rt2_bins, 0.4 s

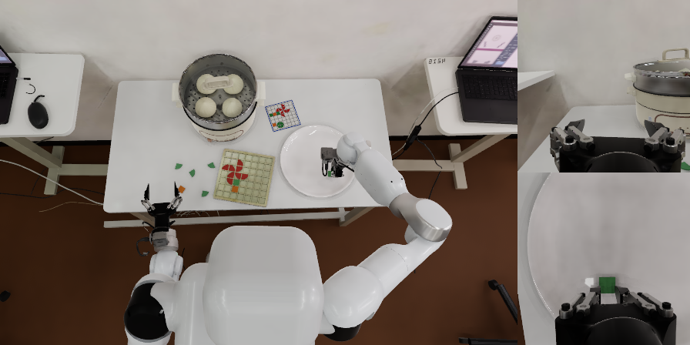R 487 -325 18, 0 0 -100, 100 -5 0, 24. L 380 319 194, 97 15 -18, 14 -99 -8, 90. Camera 49 -21 1396, 30 0 -95, 2 -100 1

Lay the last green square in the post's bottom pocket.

0 116 172 156 128 128 169 200 128 128 128 128 128 128 0
